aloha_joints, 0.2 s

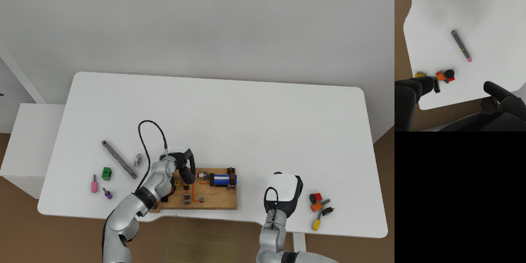R joints -30 -79 82 -47 -48 86 19, 311 -292 172, 30 -40 -86, 95 9 29, 66, tips -9 69 197, -14 154 200, -17 98 120, -37 101 116, -58 103 121. L joints -67 21 -70 38 -8 40 -32, 405 -18 78, -19 -39 -90, 98 -4 -20, 0, tips -6 97 190, -6 112 193, 5 92 124, 26 97 121, 46 101 126. Camera -3 -30 1193, 45 0 -89, 0 -100 0
[-1.164, 0.366, -1.219, 0.660, -0.132, 0.691, -0.552, 0.00, -0.006, 0.097, 0.190, -0.006, 0.112, 0.193, 0.005, 0.092, 0.124, 0.026, 0.097, 0.121, 0.046, 0.101, 0.126, -0.530, -1.384, 1.424, -0.826, -0.830, 1.500, 0.334, 0.68, -0.009, 0.069, 0.197, -0.014, 0.154, 0.200, -0.017, 0.098, 0.120, -0.037, 0.101, 0.116, -0.058, 0.103, 0.121]

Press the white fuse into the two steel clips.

[-1.173, 0.364, -1.207, 0.662, -0.148, 0.688, -0.562, 0.00, -0.006, 0.097, 0.190, -0.006, 0.112, 0.193, 0.005, 0.092, 0.124, 0.026, 0.097, 0.121, 0.046, 0.101, 0.126, -0.530, -1.384, 1.424, -0.826, -0.830, 1.500, 0.334, 0.74, -0.009, 0.070, 0.197, -0.014, 0.154, 0.200, -0.017, 0.098, 0.120, -0.037, 0.101, 0.116, -0.058, 0.103, 0.121]
